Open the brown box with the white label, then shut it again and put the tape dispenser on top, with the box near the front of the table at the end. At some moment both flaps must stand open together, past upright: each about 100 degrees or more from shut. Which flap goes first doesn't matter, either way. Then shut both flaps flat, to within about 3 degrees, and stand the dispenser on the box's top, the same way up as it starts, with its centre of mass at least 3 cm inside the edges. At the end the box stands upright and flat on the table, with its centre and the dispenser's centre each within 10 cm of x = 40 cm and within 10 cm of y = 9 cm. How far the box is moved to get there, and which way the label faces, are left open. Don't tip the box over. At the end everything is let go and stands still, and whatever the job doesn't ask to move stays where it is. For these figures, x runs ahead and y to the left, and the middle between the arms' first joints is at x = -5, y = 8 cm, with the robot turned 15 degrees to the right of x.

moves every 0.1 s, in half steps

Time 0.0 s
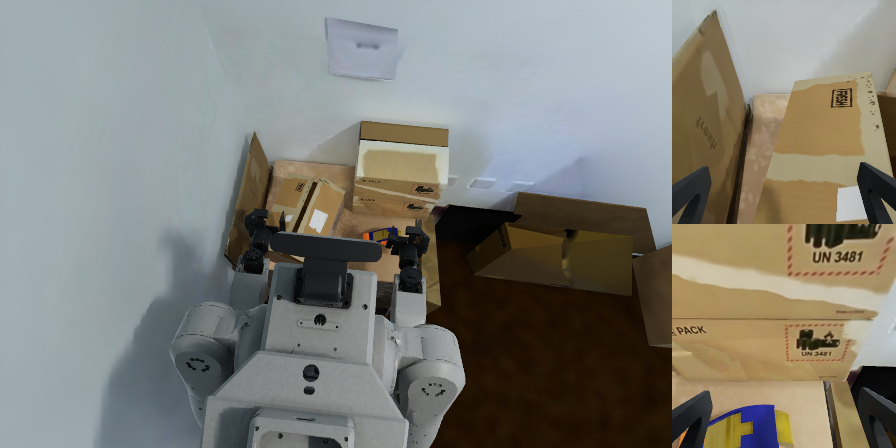C569 R565798365508538592600500491089e547786207 L447797378511535593599500488090e436786218

R487492503499484493500 L495490475496500500500
R469488504500468487500 L484484447492500503500
R466482505499458479500 L476468405487502503500
R470480505499460479500 L477488426486502502500
R467478508501460480500 L474480410483502503500
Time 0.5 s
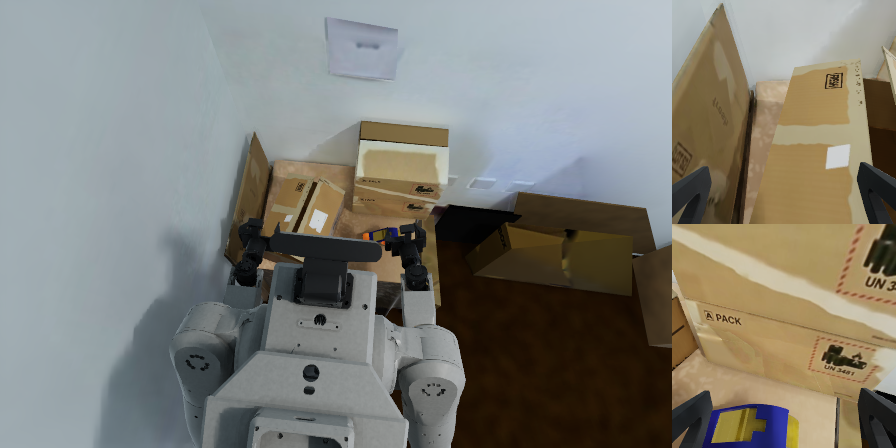C569 R559795366487539591598489518089e565785208 L444792365512541590599500487090e434780207

R463480506500460482500 L484486443490500502500
R465480507499460479500 L481464418490500502500e481446427
R470480507501462480500 L484486438490500502500
R465478507501460480500 L476476410485502503500e482432421
R468482506500462482500 L483484435488502501500
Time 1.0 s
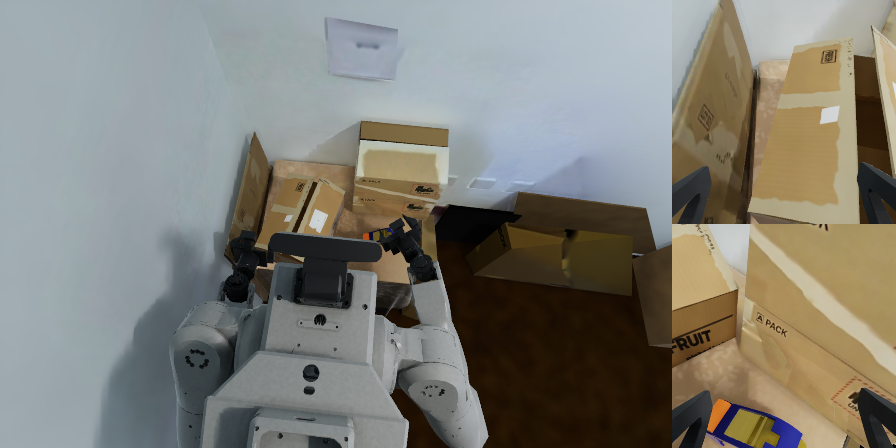C569 R550791367464544582583476550089e589782216 L441785350512547587599500486090e431771195

R465478507501458480494 L483480437490502502500e493450447
R471480508501462480494 L490492461493500501500
R467478508500456478500 L487494455490500502500
R472482506501462480500 L489496470493500501500
R472480511501460480500 L493494487
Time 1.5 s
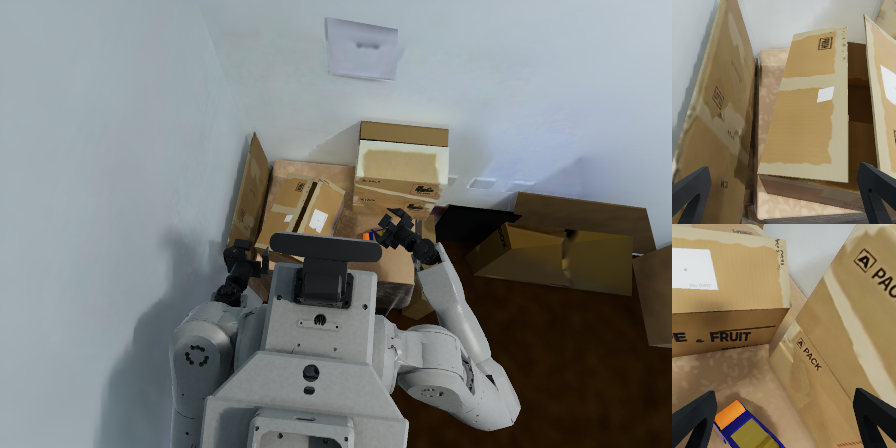C569 R541786368444551566556465575083e609776232 L439781341512552585599501485090e430763186

R478484509500464482500 L496504495
R471484508500462482500 L496506498
R477480511503464481500 L496506498e512502499
R474484511503466481496 L496506498e513502500
R474488511501468480496 L496504500
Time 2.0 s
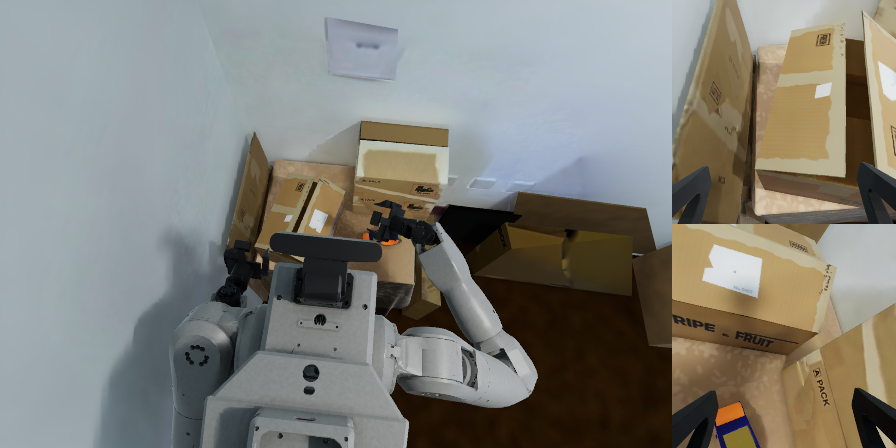C569 R534783368435559548528460587082e619771248 L439782340513552584599500485090e431762186

R483492512501478485500 L496502500
R482488513503478486500
R475490510501474485500
R477496506498478486500
R478492513501480485500
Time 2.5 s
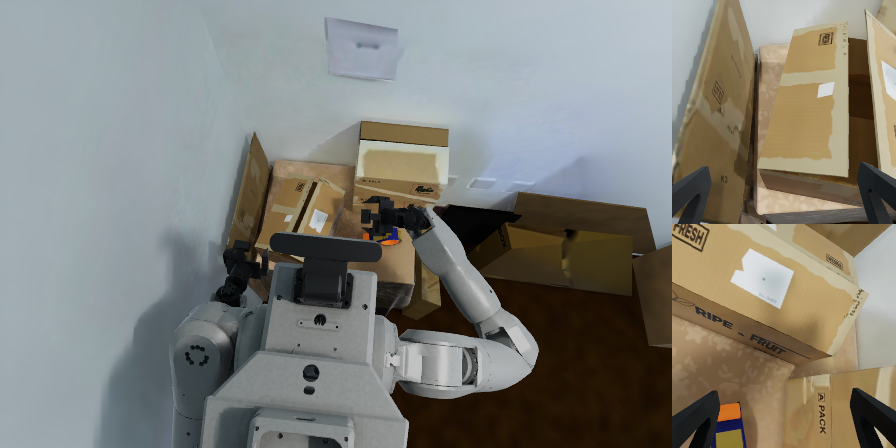C569 R527782369434568533503459591080e622768263 L439782340513552584599500485090e431762186

R470498511501478480500
R469498509500480482500
R464492513501480485500
R462498512499476479500
R469498513501480485500
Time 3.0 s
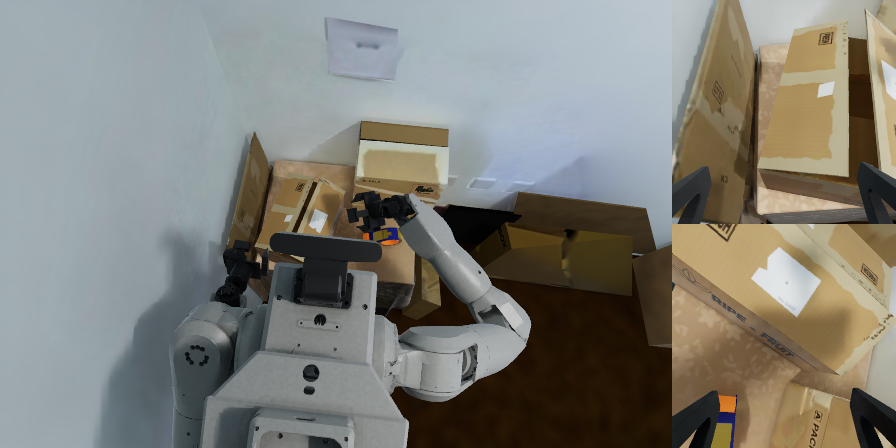C569 R519783370443580519477462590080e618767281 L439782340513553584599500485090e431762186

R463492515502478483493
R457498514501474476493
R425502516498456461500
R397494526499442450500 Le512500499
R381494531499430436500e380438710 Le512500499
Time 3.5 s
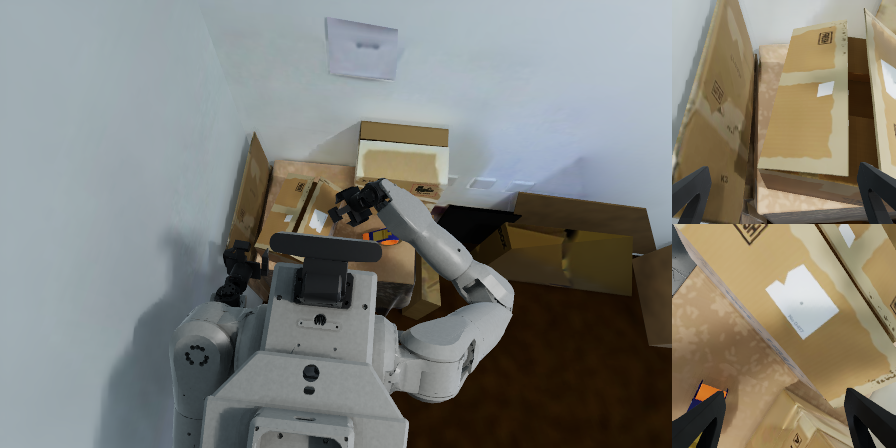C569 R508784372458591505449472581073e609765300 L439782340513553584599500485090e432762186

R369504532499420428494e358416726
R359512534499410419494e330396737
R362532538500404412500e316378734
R363550540501400406500e304358730
R379556539502408411500e312358707
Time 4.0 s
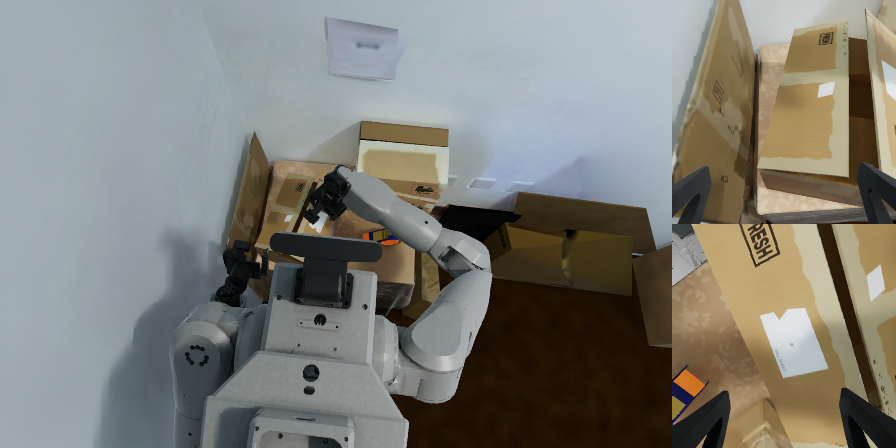C569 R492789373481598492421489561067e594757323 L439782340513553584599500485090e433763186

R397560540504414417500e319360684
R422546539505430428500e349376647
R446532535507446443500e379398614
R466518532507462456500e411420583
R479504528506476471500e442446552
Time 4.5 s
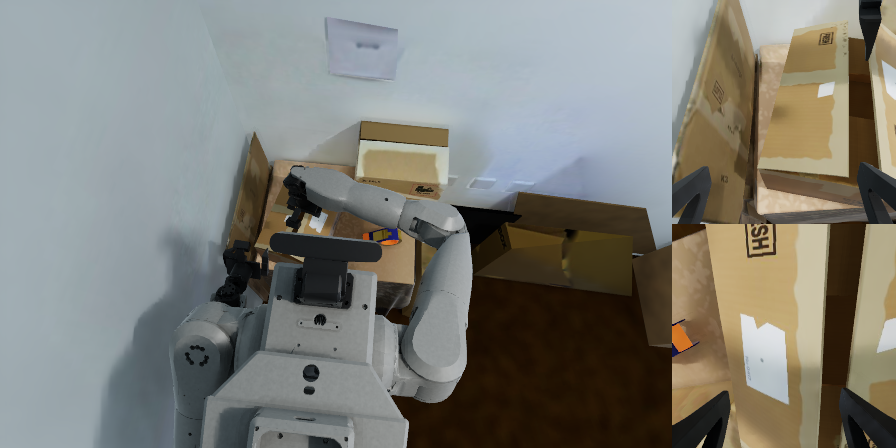C569 R481796376514599493407516533067e576744341 L439782340513553584599500485090e433763186

R488494519504490488500e473474522
R500494509
R509504500
R508508497
R508508497
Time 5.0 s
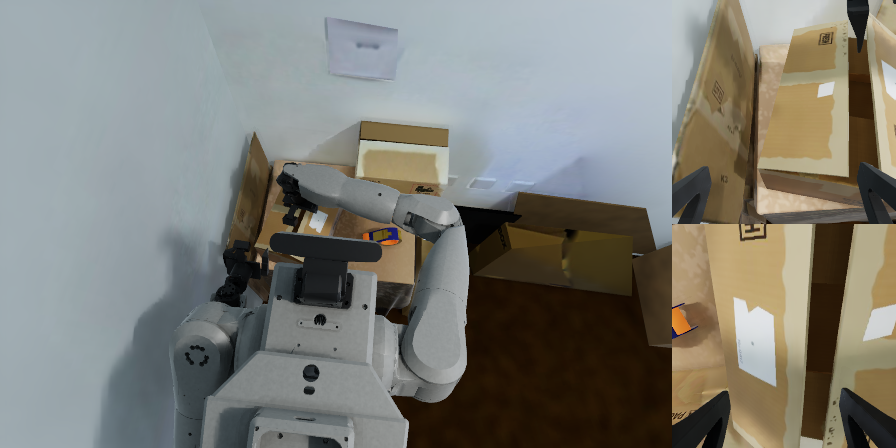C569 R480794378517598495407518531067e572741344 L439782340513553584599500485090e433763186

R505506498
R503502499
R503502499
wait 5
R507510495
R516520490
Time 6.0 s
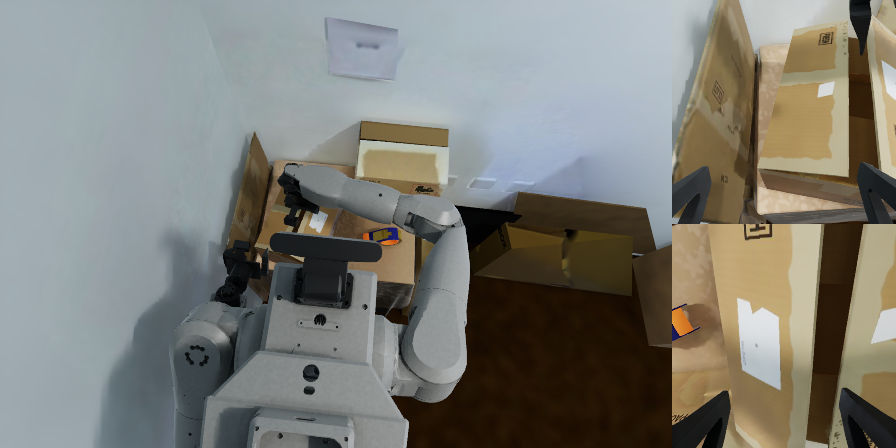C569 R481795378517598494407518531067e573741344 L439782340513553584599500485090e433763186

R525552490e526482502
R524576492e521484502
R539530493
R547476499
R565444491504502505500
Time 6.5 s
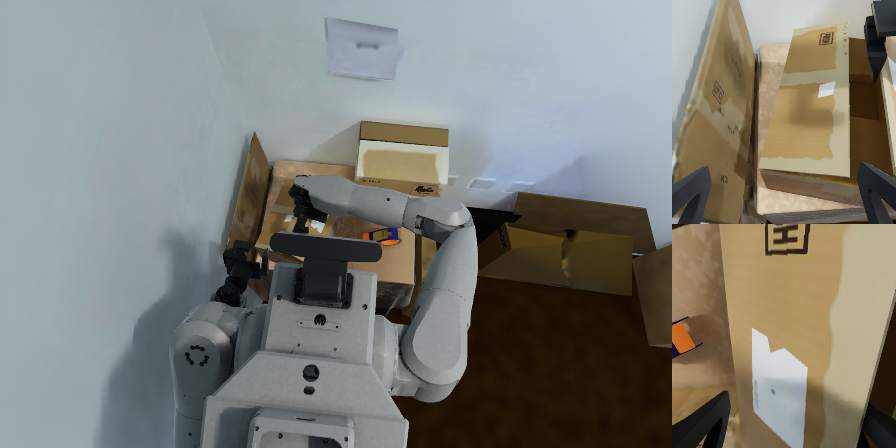C569 R489804373516598494406518530067e582738342 L439782340513553584599500485090e433763186

R580434484505502507500e599438490
R577450485505504512481e604442481
R567466496508504515481
R533490501511502519463
R510512498508500520474
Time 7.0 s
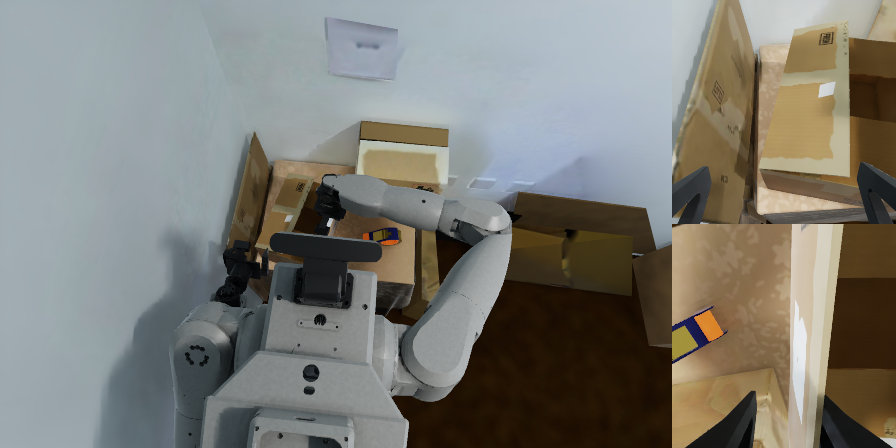C569 R502795372505600499405505532034e601730337 L439782340513553584599500485090e433763186

R498512495503500513466
R499504493501500503482
R498496499500500500495
R497496501
R497496501
R497496501
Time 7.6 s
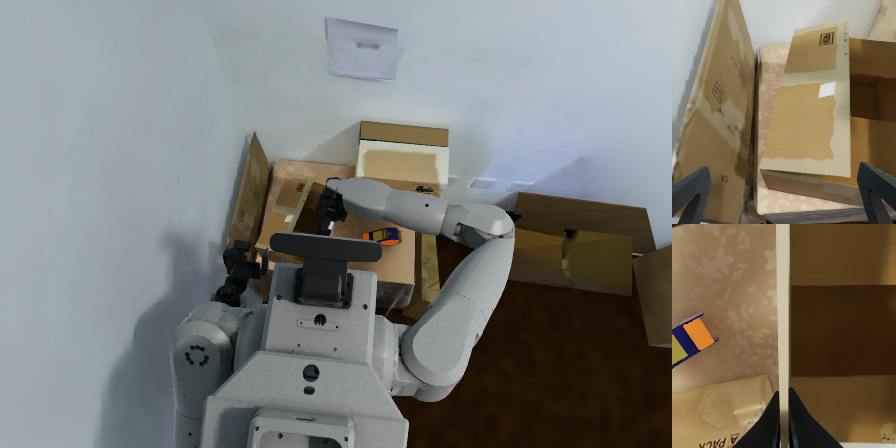C569 R502797370499600500405499532004e603732335 L439782340513553584599500485090e433763186

R495498515501490498496
R487498529500480500496
R481498537502474501496
R479498541502476501496
R485496526502486501496
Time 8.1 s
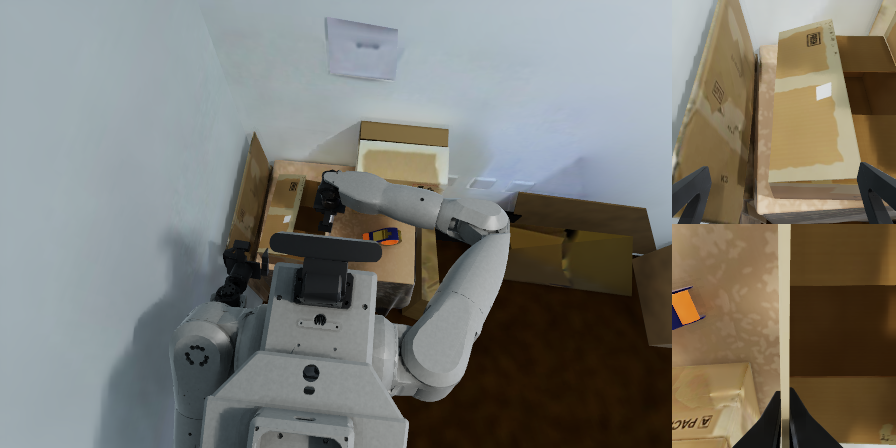C569 R500797377500600499401500516004e600731338 L439782340513553584599500485090e433763186

R490496511
R496498503
hold
hold
R496500503
R497498501
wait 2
R497500501500500500520
R497500501500500500520
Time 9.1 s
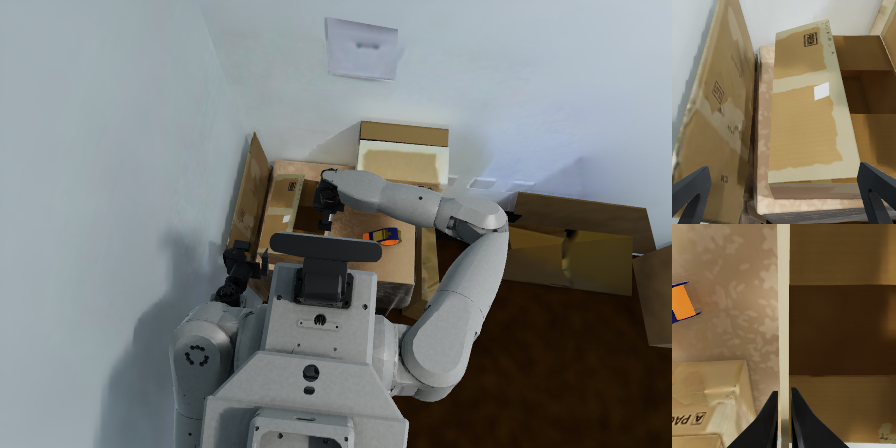C569 R499797377500600500401500515015e600730339 L439782340513553584599500485090e433763186

R500500500500500500516
hold
hold
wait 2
R517498497500500500509
R535496498500500500509
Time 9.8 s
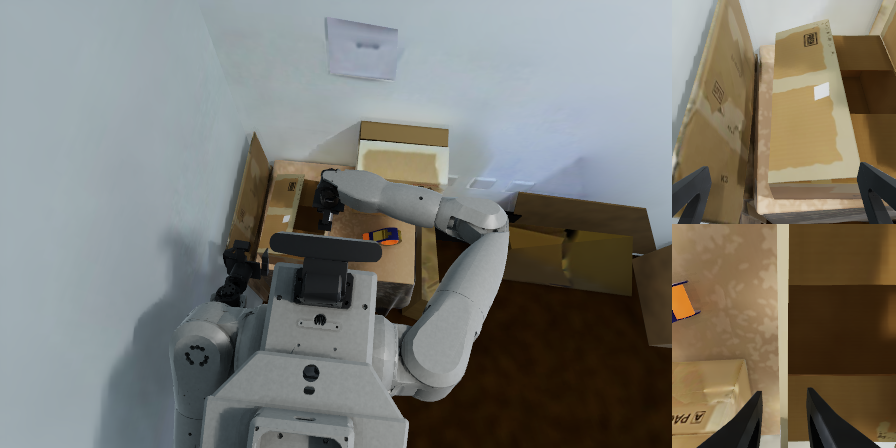C569 R499796377499600500401499515029e601730338 L439782340513553584599500485090e433763186

R566496493500500500522
R592496495500500500518
R577474499500502504518e569492452
R551452501502502510510e558490460
R487444504502500519500
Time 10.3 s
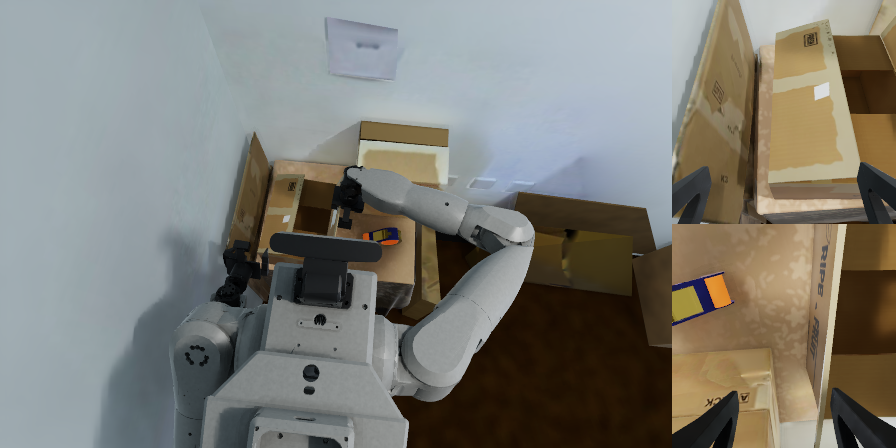C569 R513791377495600501401495515056e613728330 L439782340513553584599500485090e433763186

R438450502499498524500
R394474509498498530493
R371496515495496536493
R377548512494496538491
R393590504493496539500
